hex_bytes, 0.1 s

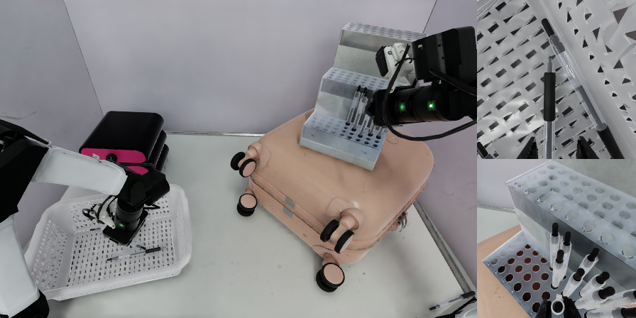R 290 304 519, -14 56 82, 98 -1 18, 9. L -299 662 438, -36 92 13, 31 -2 95, 30. Camera 685, 1 65 76, 100 -2 0

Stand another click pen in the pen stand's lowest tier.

8157FC8078057D3811FF98007FF804800800800AA8
